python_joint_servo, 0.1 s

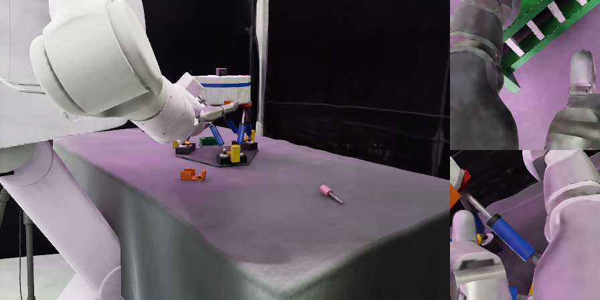R joints -13 -50 58 123 68 5 -2, 349 -129 164, 93 2 36, -8 -97 25, 51, tips -56 -66 199, -53 -127 198, -27 -78 95, -8 -80 90, 11 -87 79. L joints 65 -67 0 52 -144 -44 25, 479 516 38, 43 22 -87, 74 -64 21, 48, tips -55 66 196, -54 125 196, -30 81 94, -8 84 90, 10 90 79. Camera -225 -891 267, 58 78 -22, 80 -60 0
right.servo_j([-0.231, -0.877, 1.006, 2.148, 1.189, 0.086, -0.038])
right.gripper.move(0.051)
right.move_thumb(-0.056, -0.066, 0.199)
right.move_index(-0.053, -0.127, 0.198)
right.move_middle(-0.027, -0.078, 0.095)
right.move_ring(-0.008, -0.080, 0.090)
right.move_little(0.011, -0.087, 0.079)
left.servo_j([1.140, -1.167, -0.005, 0.906, -2.508, -0.761, 0.429])
left.gripper.move(0.048)
left.move_thumb(-0.055, 0.066, 0.196)
left.move_index(-0.054, 0.125, 0.196)
left.move_middle(-0.030, 0.081, 0.094)
left.move_ring(-0.008, 0.084, 0.090)
left.move_little(0.010, 0.090, 0.079)

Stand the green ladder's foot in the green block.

right.gripper.move(0.054)
right.move_thumb(-0.056, -0.067, 0.199)
right.move_index(-0.052, -0.126, 0.198)
left.servo_j([1.135, -1.154, -0.007, 0.891, -2.512, -0.763, 0.419])
left.gripper.move(0.051)
